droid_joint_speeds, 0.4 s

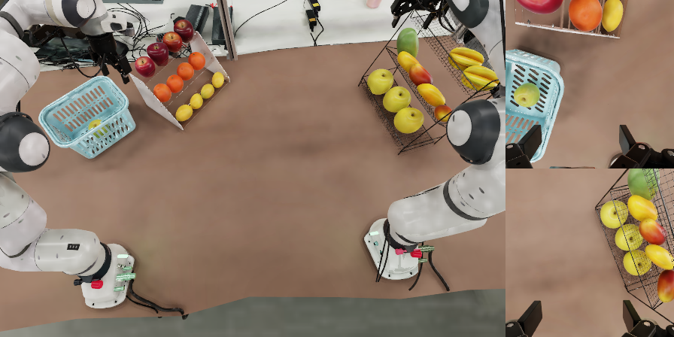R joints 0 1 -4 -83 3 84 6, 549 -552 506, -2 3 -100, -15 -99 -3, 89. L joints -5 18 -11 -81 4 84 18, 571 406 362, -24 7 -97, -54 -84 7, 89. Camera -160 -21 1158, 40 -2 -92, -9 -100 -2

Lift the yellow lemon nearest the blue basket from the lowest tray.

[0.00, 0.00, 0.00, 0.00, 0.00, 0.00, 0.00, 0.00, -0.15, 0.22, -0.09, 0.08, 0.15, 0.06, 0.23, 0.00]
